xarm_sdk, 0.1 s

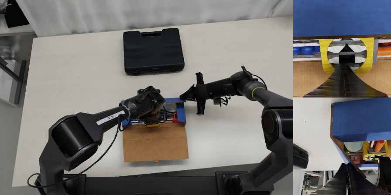R 322 -135 103, 7 74 -66, -100 8 -2, 0. L 241 -5 62, -1 2 -100, 2 -100 -2, 0. Camera -2 1 868, 39 1 -92, -1 -100 -2
right.set_servo_cartesian([322.0, -135.3, 103.0, -178.2, 48.3, -93.3])
right.set_gripper_position(0)
left.set_servo_cartesian([241.0, -4.8, 62.2, -178.7, 0.8, 1.3])
left.set_gripper_position(0)

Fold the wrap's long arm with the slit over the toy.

right.set_servo_cartesian([295.1, -133.3, 76.2, -180.5, 48.6, -92.9])
left.set_servo_cartesian([229.6, 8.9, 38.0, -175.2, 3.6, 1.5])
